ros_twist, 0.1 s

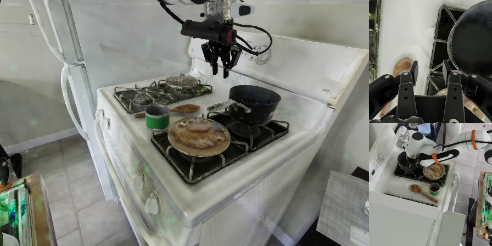R 707 45 172, 25 3 -97, 12 -99 0, 42. Camera 231 -366 354, 53 66 -53, 80 -60 4

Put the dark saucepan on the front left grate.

twist: {linear: {x: 0.021, y: -0.255, z: -0.025}, angular: {x: 0.00, y: 0.14, z: -0.74}}
gripper: {position: 0.043}
